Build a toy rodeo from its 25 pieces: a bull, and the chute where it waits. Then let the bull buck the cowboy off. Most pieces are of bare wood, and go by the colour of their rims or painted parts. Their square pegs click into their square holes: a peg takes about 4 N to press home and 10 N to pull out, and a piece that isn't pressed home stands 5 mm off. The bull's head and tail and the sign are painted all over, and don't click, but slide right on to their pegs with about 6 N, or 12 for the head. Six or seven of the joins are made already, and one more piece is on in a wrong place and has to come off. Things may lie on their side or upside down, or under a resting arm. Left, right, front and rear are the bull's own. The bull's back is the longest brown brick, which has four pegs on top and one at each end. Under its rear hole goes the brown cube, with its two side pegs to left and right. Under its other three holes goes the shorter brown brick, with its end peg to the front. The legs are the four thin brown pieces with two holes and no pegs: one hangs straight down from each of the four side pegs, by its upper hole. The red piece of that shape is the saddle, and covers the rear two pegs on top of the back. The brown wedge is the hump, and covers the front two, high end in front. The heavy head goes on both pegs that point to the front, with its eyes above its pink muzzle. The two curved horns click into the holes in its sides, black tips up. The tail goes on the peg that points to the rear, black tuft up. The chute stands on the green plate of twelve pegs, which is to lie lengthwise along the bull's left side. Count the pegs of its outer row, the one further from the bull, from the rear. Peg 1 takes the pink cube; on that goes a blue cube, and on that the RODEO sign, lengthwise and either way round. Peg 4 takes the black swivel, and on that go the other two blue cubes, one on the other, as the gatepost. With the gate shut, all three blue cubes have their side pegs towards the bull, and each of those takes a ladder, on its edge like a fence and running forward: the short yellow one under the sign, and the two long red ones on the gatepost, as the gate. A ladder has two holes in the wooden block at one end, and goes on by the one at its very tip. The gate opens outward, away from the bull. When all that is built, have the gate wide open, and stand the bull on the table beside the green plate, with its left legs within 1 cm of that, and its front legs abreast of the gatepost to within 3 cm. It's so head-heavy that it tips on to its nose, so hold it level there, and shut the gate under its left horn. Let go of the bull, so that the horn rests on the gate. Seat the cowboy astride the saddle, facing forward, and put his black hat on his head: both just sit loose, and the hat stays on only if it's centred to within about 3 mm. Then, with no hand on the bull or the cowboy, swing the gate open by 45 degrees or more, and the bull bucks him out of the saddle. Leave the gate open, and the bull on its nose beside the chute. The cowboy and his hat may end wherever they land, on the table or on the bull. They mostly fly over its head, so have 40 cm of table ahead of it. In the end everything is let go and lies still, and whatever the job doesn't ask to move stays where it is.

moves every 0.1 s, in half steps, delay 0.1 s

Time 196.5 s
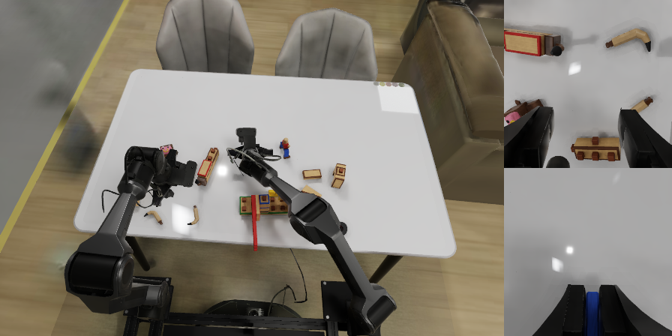C560 R497736407500570572600499502007 L442702352503597524477524406047

R500502500499500502493
R500502500500500500493
hold
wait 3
R500482500 L526496488510490495500
R500464500 L552492476518480489500
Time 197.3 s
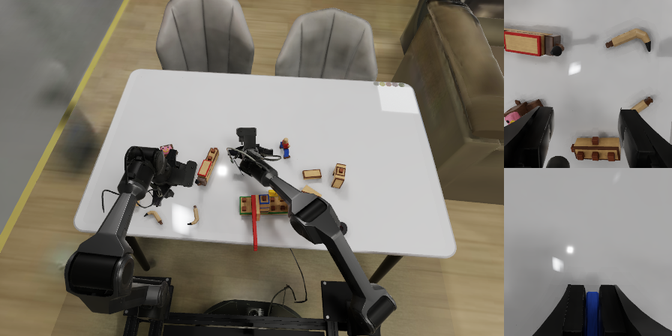C560 R497736407499570571600499501007 L442702352503597525479525406047

R501466498 L546492477516482490500
R510448498498500499493 L552492476519480484505
R518430497497498497493 L561494476523476480505
R532412493494494492493 L571496476525476474505
R540402490492490491493 L568498479523478470500
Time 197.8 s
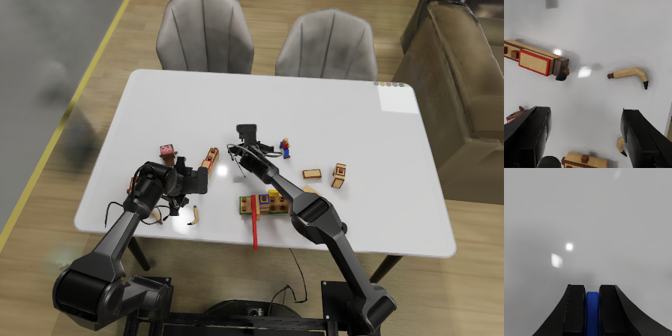C560 R499728406500572569600497504007 L455702346509592537497538407052

R536416489492490491493 L553498488519484474500
R536422483491486492493 L549498492517486475500
R536422476490484494493 L551498493515488473500
R539418470488480492493 L553498493516488472500
R528440477491484495493 L539496497513492479500
